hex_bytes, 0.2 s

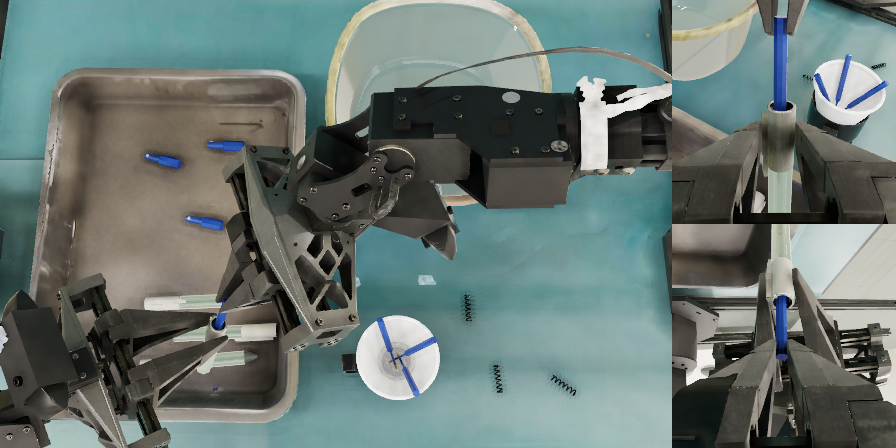R -82 575 94, -54 77 -34, 35 -16 -92, 5. L -108 630 74, 85 34 40, 46 -11 -88, 17. Camera 812, 0 97 26, 100 0 0

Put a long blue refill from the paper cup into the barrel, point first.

8187FB83C800800800FFF800800800800800800FFF
